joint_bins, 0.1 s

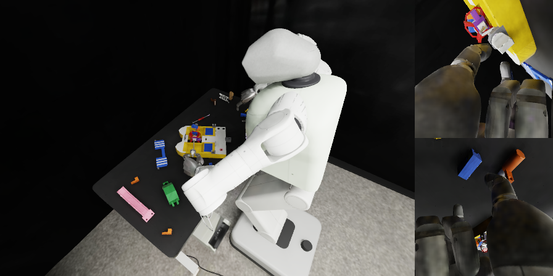R joints 117 -68 -80 88 -105 -42 6, 332 -393 62, 9 9 -99, -94 -31 -12, 56, tips -53 -64 200, -51 -132 201, -24 -79 96, -4 -83 91, 16 -88 80. L joints 61 -53 -22 94 -33 -58 21, 396 156 78, 44 -75 -49, 80 58 -16, 25, tips -44 77 196, -43 110 196, -25 76 100, -5 79 94, 14 83 85. Camera -22 656 935, 36 -57 -74, -84 -54 0

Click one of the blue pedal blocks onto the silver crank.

128 128 127 128 127 128 127 158 128 128 128 128 128 128 128 128 128 128 128 128 128 128 128 128 128 128 128 128 128 128 75 128 128 128 128 128 128 128 128 128 128 128 128 128 128 128
